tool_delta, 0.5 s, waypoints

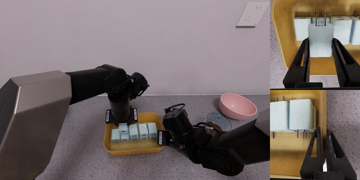R 116 428 254, -16 73 66, 99 16 6, 7. L -46 397 274, -2 98 21, 100 0 8, 34. Camera 489, 0 64 77, 100 0 0

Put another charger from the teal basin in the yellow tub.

R500499500500499499494 L498499509500500500466
